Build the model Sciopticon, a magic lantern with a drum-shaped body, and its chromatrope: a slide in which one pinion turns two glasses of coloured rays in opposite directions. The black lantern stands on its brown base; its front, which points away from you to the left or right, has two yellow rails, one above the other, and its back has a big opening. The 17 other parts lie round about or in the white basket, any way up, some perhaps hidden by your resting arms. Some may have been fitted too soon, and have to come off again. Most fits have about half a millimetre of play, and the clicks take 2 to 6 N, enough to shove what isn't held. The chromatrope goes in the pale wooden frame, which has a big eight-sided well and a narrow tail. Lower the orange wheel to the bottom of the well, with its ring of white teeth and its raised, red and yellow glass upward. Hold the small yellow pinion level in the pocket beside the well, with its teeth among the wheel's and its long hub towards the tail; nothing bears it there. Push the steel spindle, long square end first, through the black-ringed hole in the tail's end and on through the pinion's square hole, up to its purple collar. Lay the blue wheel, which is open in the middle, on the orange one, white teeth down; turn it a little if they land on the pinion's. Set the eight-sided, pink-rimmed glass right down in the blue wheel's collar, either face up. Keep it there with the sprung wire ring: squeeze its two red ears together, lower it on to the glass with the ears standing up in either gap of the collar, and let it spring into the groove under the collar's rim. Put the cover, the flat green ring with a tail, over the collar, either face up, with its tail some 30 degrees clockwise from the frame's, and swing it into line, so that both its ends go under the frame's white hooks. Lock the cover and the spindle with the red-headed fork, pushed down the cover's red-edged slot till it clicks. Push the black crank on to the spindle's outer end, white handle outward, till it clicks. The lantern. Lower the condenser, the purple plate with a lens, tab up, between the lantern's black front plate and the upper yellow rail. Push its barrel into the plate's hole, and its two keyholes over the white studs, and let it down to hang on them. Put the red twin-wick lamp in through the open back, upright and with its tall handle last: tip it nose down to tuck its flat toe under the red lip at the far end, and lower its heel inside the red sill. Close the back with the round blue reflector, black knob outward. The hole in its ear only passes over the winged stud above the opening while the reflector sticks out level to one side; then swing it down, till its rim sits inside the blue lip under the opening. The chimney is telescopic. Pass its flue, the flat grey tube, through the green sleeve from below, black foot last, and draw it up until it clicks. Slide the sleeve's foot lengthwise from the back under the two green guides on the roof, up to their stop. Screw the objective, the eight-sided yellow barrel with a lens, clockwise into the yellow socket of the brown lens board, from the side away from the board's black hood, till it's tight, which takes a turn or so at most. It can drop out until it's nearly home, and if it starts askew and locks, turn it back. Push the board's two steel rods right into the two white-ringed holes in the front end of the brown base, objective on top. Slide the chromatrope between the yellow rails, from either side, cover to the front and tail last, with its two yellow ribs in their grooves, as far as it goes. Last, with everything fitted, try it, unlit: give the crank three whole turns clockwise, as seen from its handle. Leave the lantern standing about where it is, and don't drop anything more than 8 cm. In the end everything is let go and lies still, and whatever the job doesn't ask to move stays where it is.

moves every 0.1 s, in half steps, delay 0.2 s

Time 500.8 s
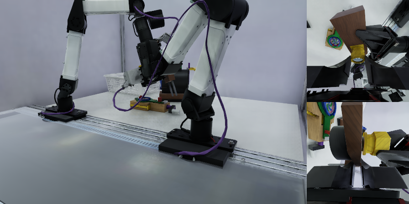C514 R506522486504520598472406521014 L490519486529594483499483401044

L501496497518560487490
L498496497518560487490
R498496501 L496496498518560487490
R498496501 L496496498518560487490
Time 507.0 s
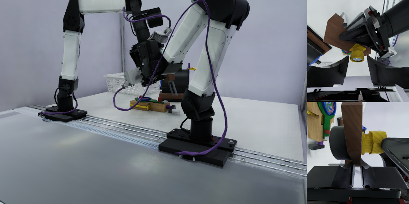C514 R506522486505520598473406521014 L489519485530594483445502417062

L505500497486456508500
L505498497491472505500
L505498497497486502500
L506498499498492501500
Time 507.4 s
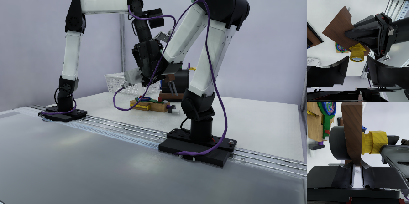C514 R506522486505520598473406521014 L489519485529594483467493406062

L506498499
L507498500
L507498500
L504500500
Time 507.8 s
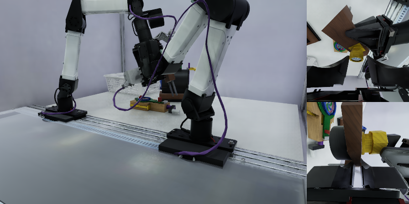C514 R506522486505520598473406521014 L489518485529594483471492405062

hold
hold
L500500500500502500460
L500500500500502500460
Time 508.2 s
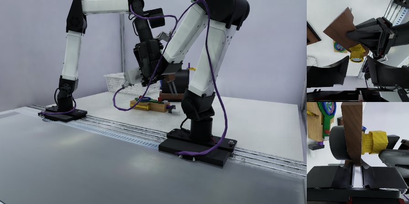C514 R506522486505520598473406521014 L490518485529594483472492404062

L500500500500502500460
L500500500500502500460
L500500500500502500460
L500500500500502500460
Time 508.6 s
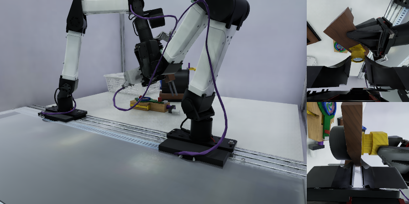C514 R506522486504520598473406521014 L490518485529594483472492404044

hold
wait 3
L499502498504516495490
L500502496509530492490
L500504496513544490490
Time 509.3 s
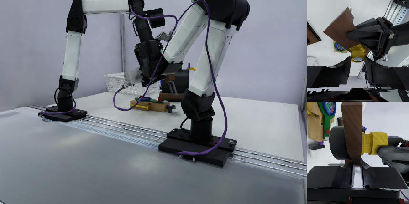C514 R506522486504520598473406521014 L490518485529594483472492404044

L497506495516552488490
L498504497518554487490
L495504496519556484490
R498496501 L495502499520558483490
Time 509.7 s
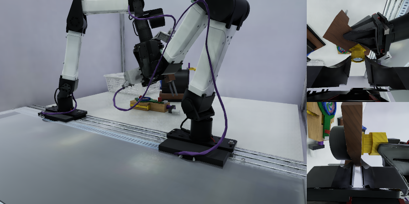C514 R506522486505521598472406521014 L490519484529594481455496411044

R498496501 L495500499520558483490
R498494501 L495500499522558482490
R498494501 L495500499522558482490
R499494503 L495500499522558482490
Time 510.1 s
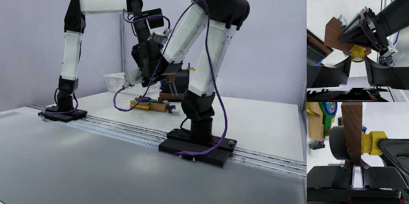C514 R506523486505521598472406521014 L490519484529594480436503424044

R498496501 L495500499522558482490
R499496503 L496500500522558482490
R498496501 L496500500522558482490
R499496503 L496500500523558484490
